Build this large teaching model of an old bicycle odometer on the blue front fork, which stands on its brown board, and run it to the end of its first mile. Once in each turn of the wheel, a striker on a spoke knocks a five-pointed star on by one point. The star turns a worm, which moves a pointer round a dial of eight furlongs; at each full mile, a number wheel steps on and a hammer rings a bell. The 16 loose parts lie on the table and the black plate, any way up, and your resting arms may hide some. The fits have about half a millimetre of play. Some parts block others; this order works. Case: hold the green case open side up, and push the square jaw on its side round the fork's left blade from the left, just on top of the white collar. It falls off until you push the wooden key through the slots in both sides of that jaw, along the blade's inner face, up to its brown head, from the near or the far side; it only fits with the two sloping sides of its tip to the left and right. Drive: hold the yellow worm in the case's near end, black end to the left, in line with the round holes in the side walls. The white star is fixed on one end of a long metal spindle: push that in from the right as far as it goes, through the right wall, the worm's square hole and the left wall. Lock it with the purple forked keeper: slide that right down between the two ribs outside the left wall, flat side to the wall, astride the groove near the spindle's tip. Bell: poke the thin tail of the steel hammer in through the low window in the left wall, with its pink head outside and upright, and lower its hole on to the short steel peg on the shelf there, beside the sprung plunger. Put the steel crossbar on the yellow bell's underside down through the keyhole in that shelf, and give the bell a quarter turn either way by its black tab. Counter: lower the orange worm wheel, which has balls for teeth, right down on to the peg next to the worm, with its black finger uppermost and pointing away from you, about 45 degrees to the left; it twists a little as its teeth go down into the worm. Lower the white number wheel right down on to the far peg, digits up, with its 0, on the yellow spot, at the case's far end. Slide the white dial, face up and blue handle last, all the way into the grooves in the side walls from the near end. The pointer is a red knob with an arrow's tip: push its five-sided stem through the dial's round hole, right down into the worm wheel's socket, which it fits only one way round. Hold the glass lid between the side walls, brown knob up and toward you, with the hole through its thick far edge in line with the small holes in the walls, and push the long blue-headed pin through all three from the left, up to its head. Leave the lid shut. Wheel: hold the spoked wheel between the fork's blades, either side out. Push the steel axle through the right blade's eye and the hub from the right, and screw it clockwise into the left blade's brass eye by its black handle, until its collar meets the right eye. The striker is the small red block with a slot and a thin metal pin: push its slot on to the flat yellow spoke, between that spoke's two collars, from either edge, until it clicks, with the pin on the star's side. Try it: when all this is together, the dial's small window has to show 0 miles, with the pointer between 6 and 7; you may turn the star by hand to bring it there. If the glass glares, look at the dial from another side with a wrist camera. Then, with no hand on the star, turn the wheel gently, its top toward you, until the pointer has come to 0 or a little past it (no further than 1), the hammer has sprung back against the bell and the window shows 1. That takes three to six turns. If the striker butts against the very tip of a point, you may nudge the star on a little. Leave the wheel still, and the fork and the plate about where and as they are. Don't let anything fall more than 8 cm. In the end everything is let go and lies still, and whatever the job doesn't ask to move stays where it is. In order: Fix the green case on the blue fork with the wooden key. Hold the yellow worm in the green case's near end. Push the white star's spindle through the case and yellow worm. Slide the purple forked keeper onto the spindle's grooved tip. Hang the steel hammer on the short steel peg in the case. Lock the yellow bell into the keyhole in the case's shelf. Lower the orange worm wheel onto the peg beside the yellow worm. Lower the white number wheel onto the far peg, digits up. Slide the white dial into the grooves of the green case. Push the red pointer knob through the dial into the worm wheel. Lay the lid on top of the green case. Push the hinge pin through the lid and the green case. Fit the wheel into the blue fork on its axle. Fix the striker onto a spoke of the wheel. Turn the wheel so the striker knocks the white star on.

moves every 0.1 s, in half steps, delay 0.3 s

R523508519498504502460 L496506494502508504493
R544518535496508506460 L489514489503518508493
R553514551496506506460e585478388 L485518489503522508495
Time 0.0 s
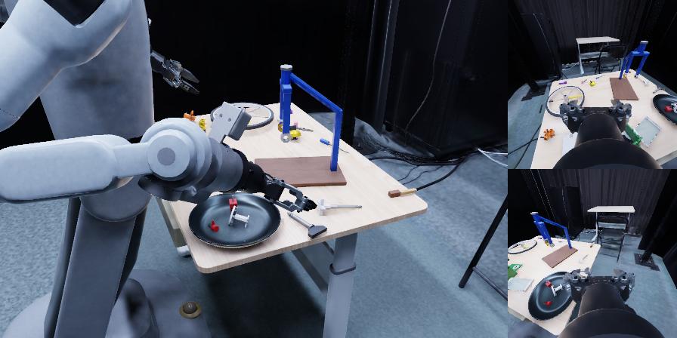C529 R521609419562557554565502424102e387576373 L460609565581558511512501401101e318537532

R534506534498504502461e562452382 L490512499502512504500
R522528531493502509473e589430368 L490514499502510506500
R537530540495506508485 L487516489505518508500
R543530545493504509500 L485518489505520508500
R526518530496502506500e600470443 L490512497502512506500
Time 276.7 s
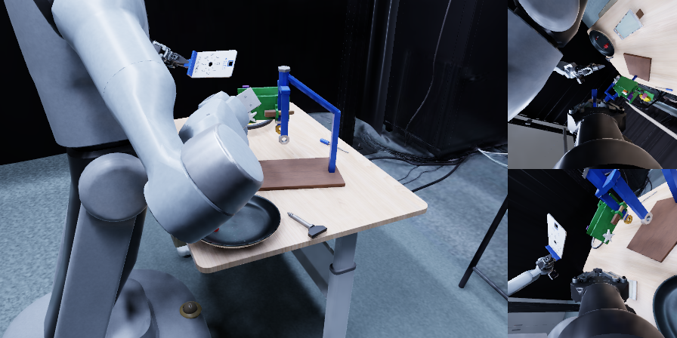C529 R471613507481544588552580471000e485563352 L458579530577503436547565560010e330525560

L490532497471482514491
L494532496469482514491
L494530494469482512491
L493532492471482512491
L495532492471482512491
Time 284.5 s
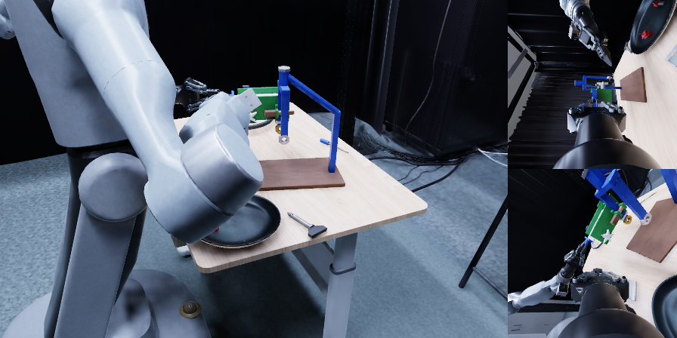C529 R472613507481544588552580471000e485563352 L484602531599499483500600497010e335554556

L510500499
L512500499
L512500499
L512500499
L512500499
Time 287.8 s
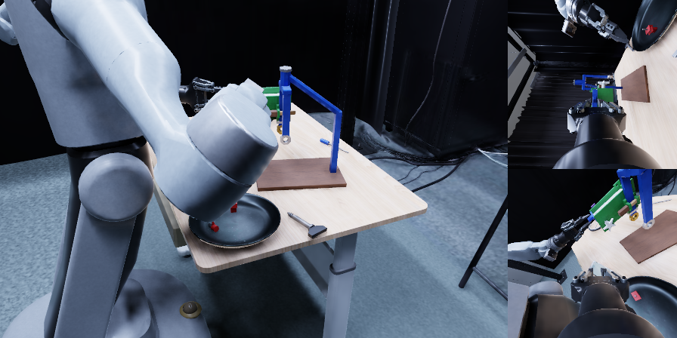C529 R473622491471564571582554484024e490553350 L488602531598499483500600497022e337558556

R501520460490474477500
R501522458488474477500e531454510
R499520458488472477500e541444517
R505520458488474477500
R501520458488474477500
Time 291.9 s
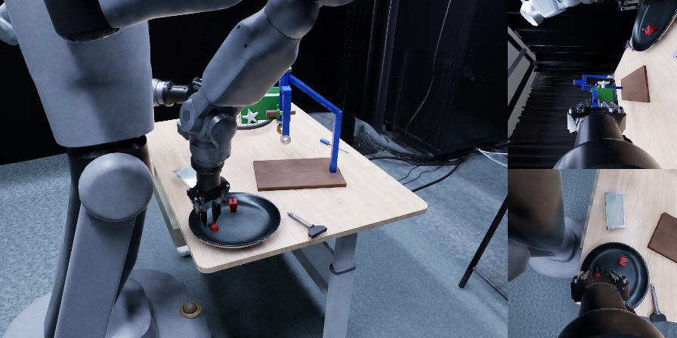C529 R475652455495598520583493556025e526509408 L488602531598499483500600497022e337558556

R502500502500498500486
R500500498500500500494
R502500500500500500494
R500500500500500500494
hold
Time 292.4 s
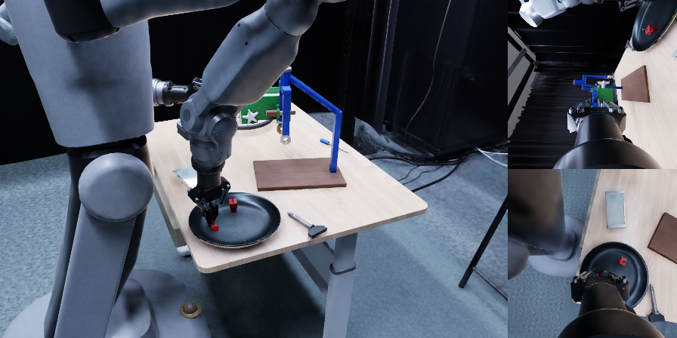C529 R475652455496598519582492557007e526508409 L488602531598499483500600497022e337557556

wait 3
R502472500 L472500504
R502442500 L443500510
R500450500500498500494 L454502507
R503452508502482498494e482428533 L478478495512510495500
R505446514504470496494e475410548 L487452487521520489500
R511450517503464492494 L495446484525522486500
R509462513503464492494 L503446480525522486500
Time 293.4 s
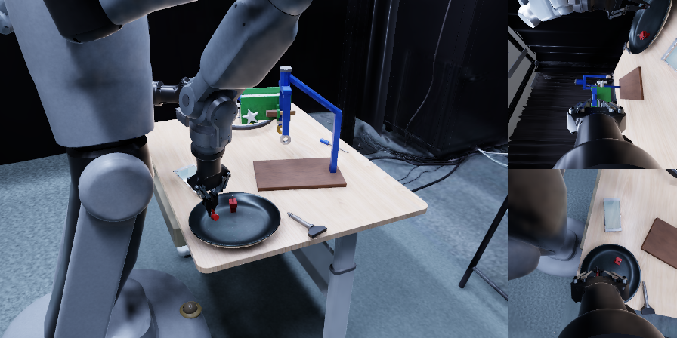C529 R476643456495598520580492559007e524499408 L480601532598499482501600498022e334550558

R509466515504462494494 L505444480525522486500e527458546
R509468513502464494494 L505442480525522486500e529456544
R511468515503464492494 L505444480525522486500
R507466516504464494494e479464487 L505444480525524486500
R509468515504464494494e482470477 L505444480525524486500
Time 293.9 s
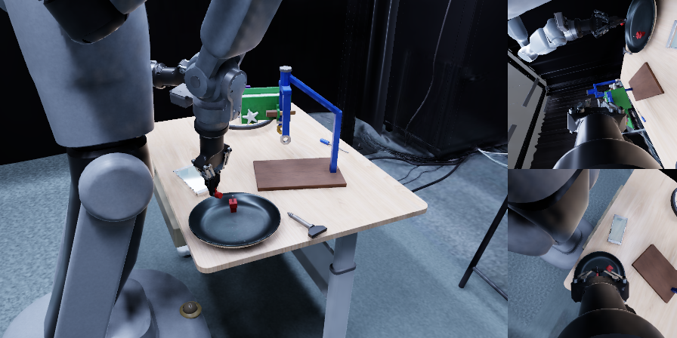C529 R477633460494598521556486581007e518481417 L480587528592494462515597520022e338540567

R509466521506464494494 L505444482525522486500
R509466517504464494494 L505448480525522486500
R511468517503464492494e479470483 L505452480525522484500
R513468519503464492494e484478471 L505460482525522484500
R509466521506464494494 L505464484527522486500
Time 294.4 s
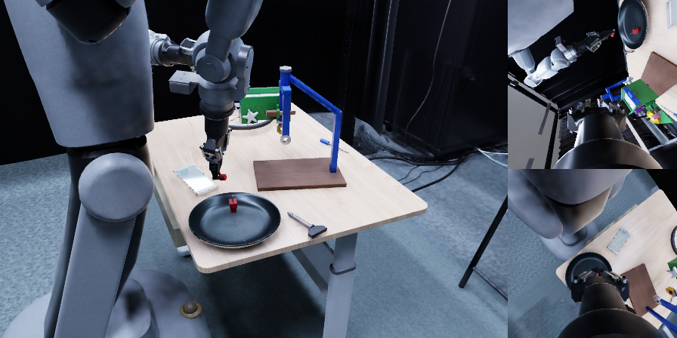C529 R479624464491597522525480595007e512471417 L481573523581494442532587537022e342533573

R513466521506464494494 L505474484527522486500
R513468517503464492494 L507478486525522486500
R515468519503464492494e486486473 L507488486525522486500
R513466519503464492494e492492462 L507490486527522486500
R514466523506466494494 L507496486527520486500
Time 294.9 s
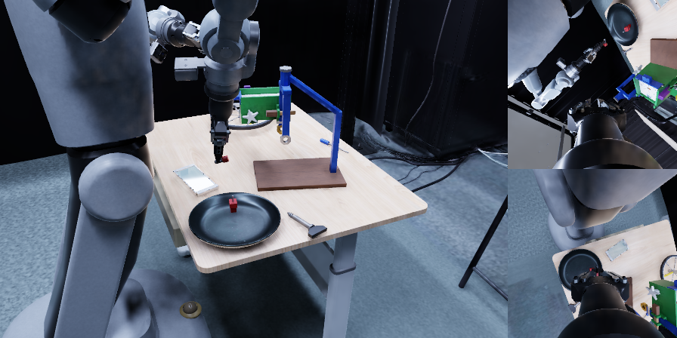C529 R480616469489597523490476597007e506463414 L482564517567500426552571547022e348531578

R511466521506464494494 L507498486525522486500
R513466521503464492494 L507502486525522486500
R513466521503464492494e490494477 L507504487527520486500
R513466521505464492494e496500470 L507506487525520486500
R514466523506466494494 L507508487525522486500
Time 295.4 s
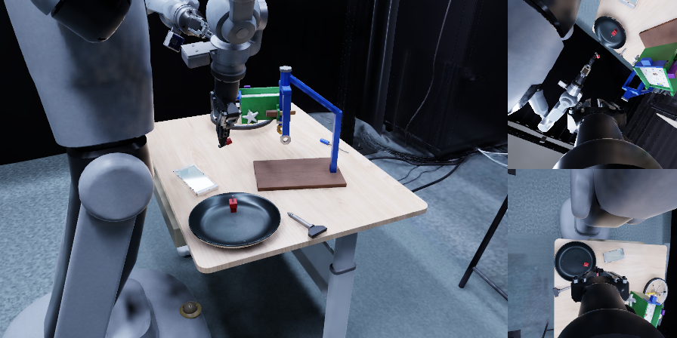C529 R482608473487597522457475586007e502459409 L483562512551511415570552549022e360525586

R511466521506464494494 L507512487527522486500
R514466523505464492494 L507510486525522486500
R513466521505464492494 L507508486525522486500
R513466521506464494494e501504480 L507510486525522486500
R511466521506466494494e503504480 L507508486525522486500
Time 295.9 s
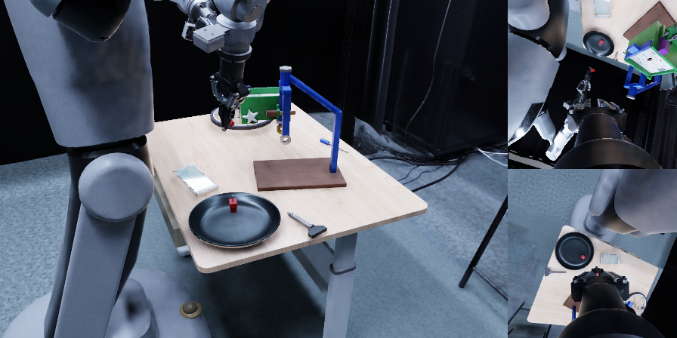C529 R483600477485597520428476565007e499457405 L484565508536527411585531543022e374516592

R512466523506466494494 L507510486527522486500
R511466521504464494494 L508504493515512491500
R514464523506464494494 L504498500
R512466523506464494494e488490503 L502500504
R509468521506466494494e483482511
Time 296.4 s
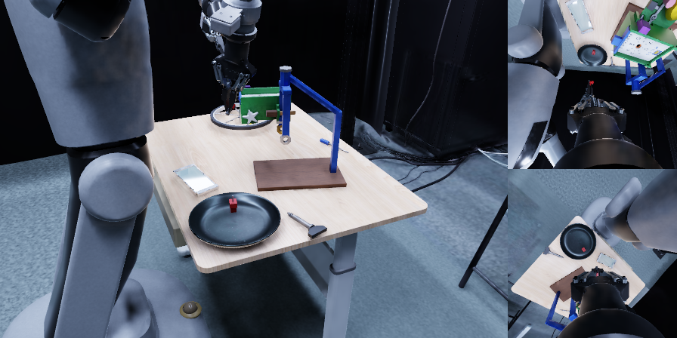C529 R485591481484597519409478536007e498456401 L485567503522543413595512530022e386507594

R513466519503466492494
R511466521503464492494
R509468521506468494494
R507474518504474496494e479480513
R507480514504480498494e468466526
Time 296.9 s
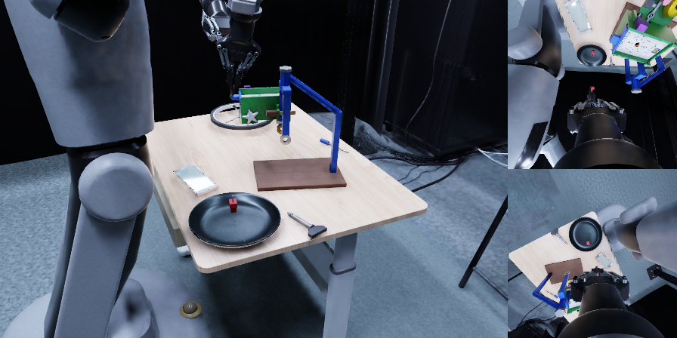C529 R487583485484597516401483502007e497455401 L486567503522544413595511530022e387507594

R513488507502488496494
R510490505502492496494
R507488508502490496494e470474524
R505486510502488498494e458466531
R510488505500488496494
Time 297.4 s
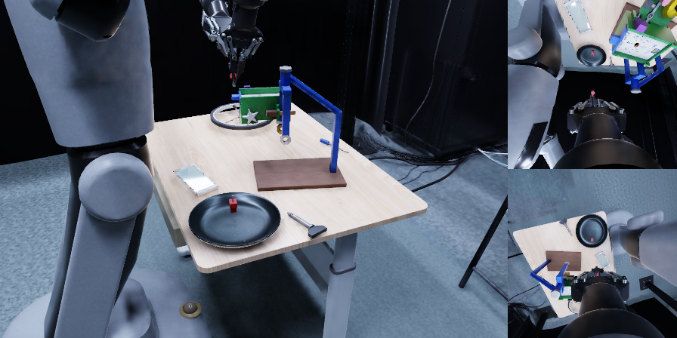C529 R488578488483597516403486482007e494452403 L486567503522544413595511530022e387507594

R511490507502490496494
R507488510502490498494e473480518
R505490508502492498494e467478522
R510496501
R504498500
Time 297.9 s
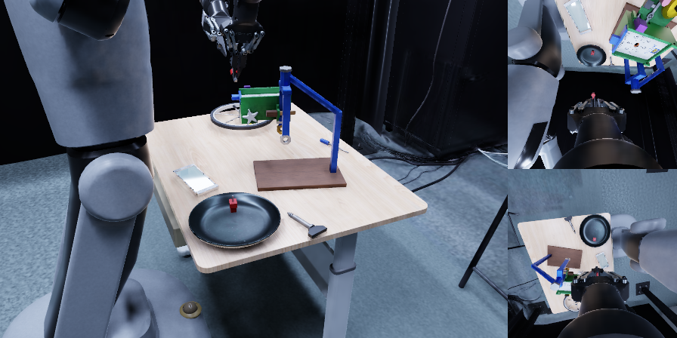C529 R489575490483597515405488472007e488448407 L486567504522544413595511530022e387507594

hold
hold
L505508484504500498500
L506516470506502498500
L497516462504504498500
L498512470504502498500
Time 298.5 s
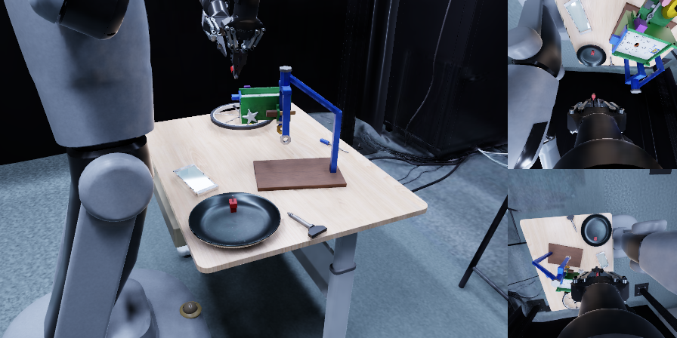C529 R489574490484598515405489470007e485446409 L487567503523544413595510531022e388507594

L497506480
L497506482
L501508484
L499506482
L499504482
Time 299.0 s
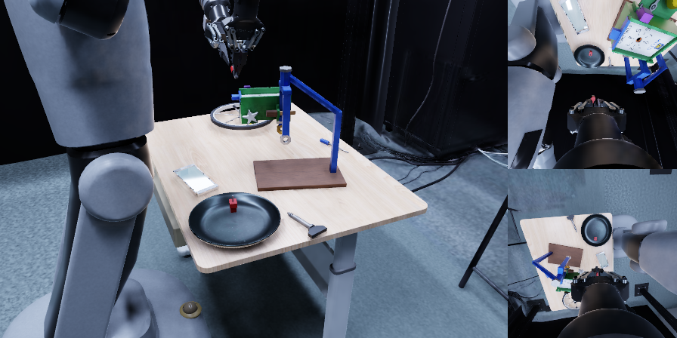C529 R489574490484598515405489470007e485446409 L488570498524547415595507531022e392505594

L499504482
L499504482
L497502486
L495500490
L498500494
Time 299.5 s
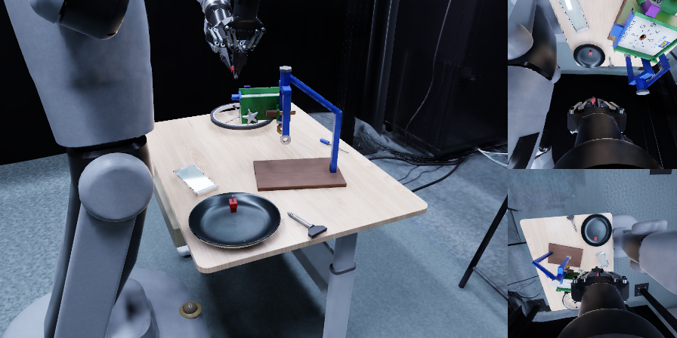C529 R489574490484598515405489469007e485445409 L489572495524547415595507531022e395504594

L498500494498502498478
L498500496498502498478
L498500498500502500487
L498500498500500500488
L500500498500500500488
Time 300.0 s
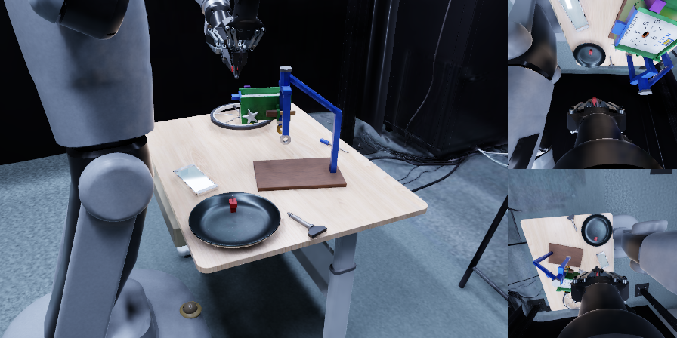C529 R490574490484598515405489469007e485445409 L488572494523547415595507530013e396504594

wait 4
R500500500500500500514
R500500500500500500510
R500500500500500500507
hold
hold
hold
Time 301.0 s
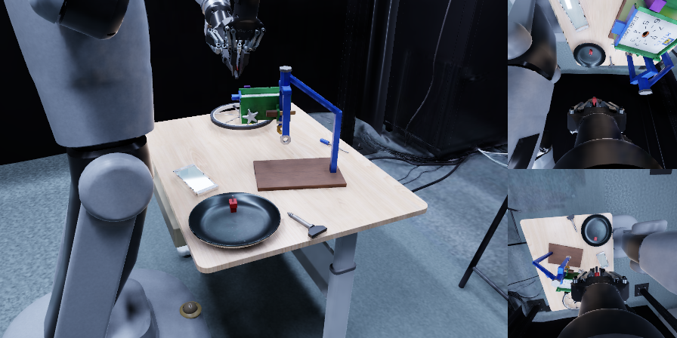C529 R489575490484598515405489469016e484445409 L488572494523547415595507530013e396504594

R504478498
R508456493
R516444497
R516444497e455478485
R512466499e464482498
R510490501
hold
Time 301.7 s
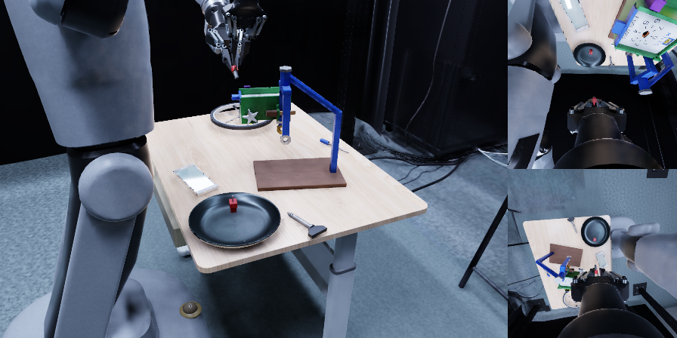C529 R490566489483597515406488469016e481444406 L488572494523547415595507530013e396504594

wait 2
L503496508501488508490
L507494516501474518490
L507490518499470518490
Re483492511 L505490516499470518490
Re481490513 L505492516501470518490
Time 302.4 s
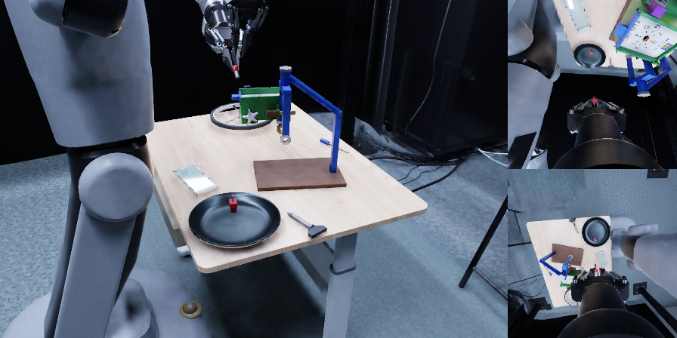C529 R491564489484598515405489469016e477442406 L489572495527548417593512536013e394504594

L505490516501470518490
L505490516501470518490
L505490516501470516490
L505490514501472516490
L505490514499472518490e486494495
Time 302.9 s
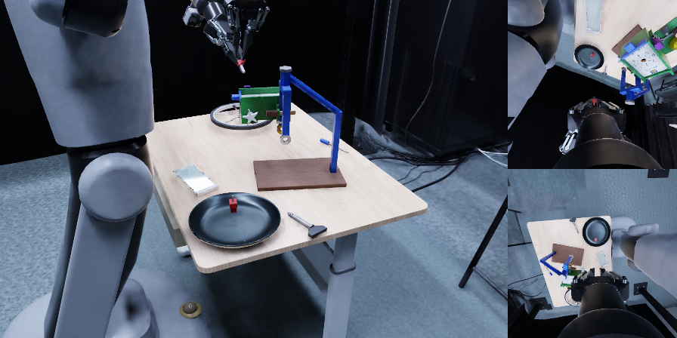C529 R491564489484598515405489469016e475441407 L491571500540555427574527561013e383508593

L507490518501470518490
L505496518501470518490
R491512515510490495484 L505496514501472518490
R480526531519478489484 L507498516501472518490
R470536530521474487492 L507500518503472518490
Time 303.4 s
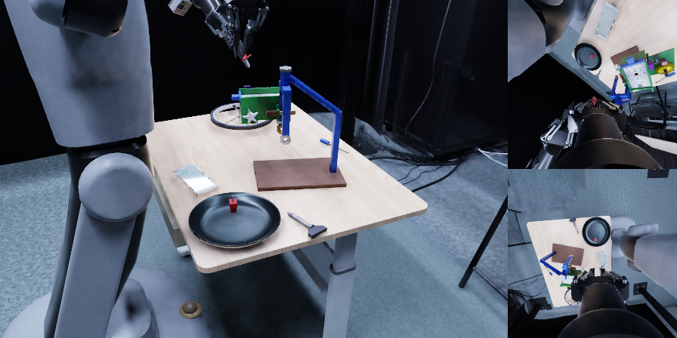C529 R491564489484598515405489469016e475441407 L494569505549563440548538579013e378508592

R468536528521474489500 L507500518501470518490e516450493
R466536530521474489500e547526483 L507502518501470516490e519438491
R466536530521474489500e553530486 L505510520503470518490
R462536533521474491500 L505510520503470520490
R466536530521474489500 L507510520503470518490
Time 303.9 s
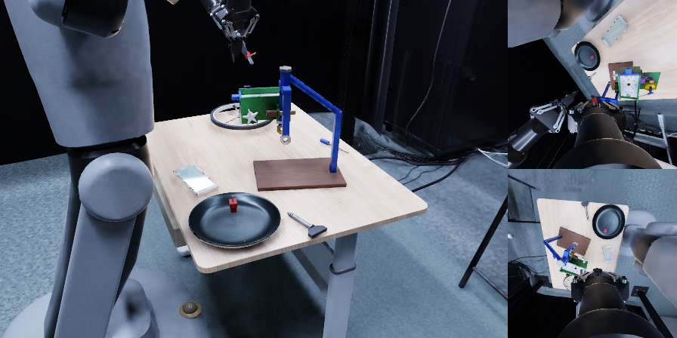C529 R488570497491595531413508452000e478442405 L496569510552572455516544589013e381500591

R466536530521474487500 L511510521501470516490
R466536528519474489500e553534517 L511512521501470518490
R466536528519474489500e559542516 L512514523503470518490
R466534534521474491500 L512516523503470518490
R464536530521474489500 L512520523501470518490
